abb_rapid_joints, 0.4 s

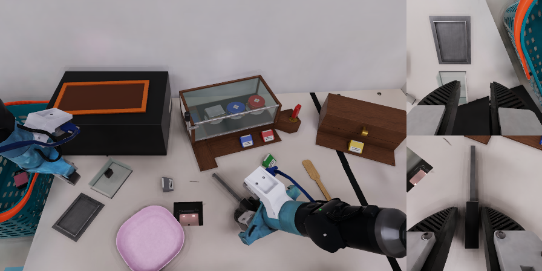R joints 36 80 -21 12 -2 -13, 239 -105 163, 48 37 -79, 62 -79 1, 33. L joints 8 89 -63 -8 61 42, 311 309 238, 16 -10 -98, 49 87 0, 41. Camera -15 15 752, 63 -4 -77, -6 -100 0
T_ROB_R: MoveAbsJ [36.3,80.4,-20.9,12.1,-2.2,-12.5], vmax, fine, tool0;
T_ROB_R: g_MoveTo 33.1;
T_ROB_L: MoveAbsJ [8.2,88.5,-63.0,-7.7,60.7,41.5], vmax, fine, tool0;
T_ROB_L: g_MoveTo 41.0;

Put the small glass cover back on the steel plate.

T_ROB_R: MoveAbsJ [36.2,68.3,-23.8,-4.2,12.1,4.5], vmax, fine, tool0;
T_ROB_R: g_MoveTo 34.3;
T_ROB_L: MoveAbsJ [-5.2,95.0,-64.0,-5.8,53.5,28.2], vmax, fine, tool0;
T_ROB_L: g_MoveTo 37.4;
